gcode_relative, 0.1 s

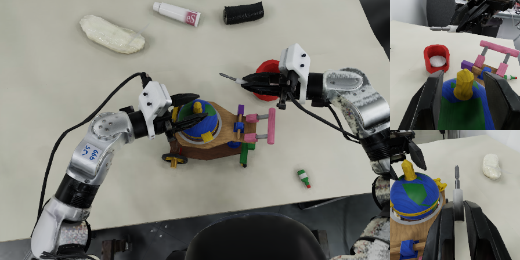R 369 -89 208, 36 89 -28, 93 -37 -1, 10. L 334 12 203, 27 -95 -13, -96 -28 4, 38. Camera 94 49 686, 37 -5 -93, -13 -99 0

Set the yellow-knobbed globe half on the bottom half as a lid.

T1 G91 G1 X0.0 Y0.0 Z0.0 A0.0 B0.0 C0.0 S0.0
T2 G91 G1 X-0.1 Y-0.3 Z-0.3 A-0.7 B-0.8 C-3.7 S39.6
